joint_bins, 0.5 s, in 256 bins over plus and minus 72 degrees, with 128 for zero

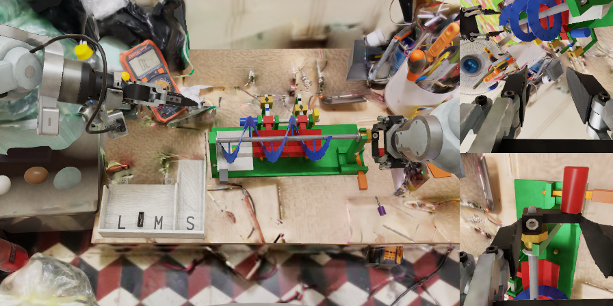R joints -46 47 -2 106 132 32 66, 474 -238 130, 43 2 -90, -90 -4 -43, 50. L joints -17 -36 82 -75 79 -26 -45, 504 130 231, 12 -87 -49, 50 48 -72, 35. Camera 103 46 844, 44 1 -90, 1 -100 -1

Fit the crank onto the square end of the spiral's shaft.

128 128 128 128 128 127 128 181 128 128 128 128 128 128 128 99
